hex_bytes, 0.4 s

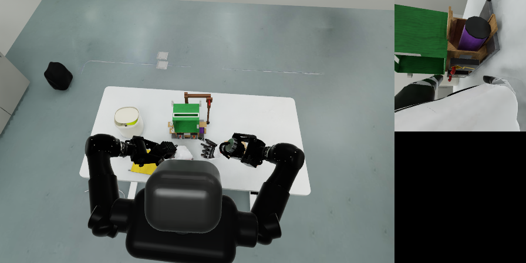R 11 1074 511, -73 15 67, 19 98 -1, 62, tips -26 124 205, -30 196 211, -39 127 163, -60 130 156, -82 134 150. L -76 1116 384, 1 89 -46, 75 30 59, 85, tips 27 95 188, 24 210 191, 37 127 148, 58 132 141, 79 136 135. Camera 1099, -1 88 47, 100 1 0

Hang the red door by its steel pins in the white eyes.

8008008008008008004958008008008008008008008008008008008008008008007D87C1824800800800078800800800800800800800800800800800800800800800
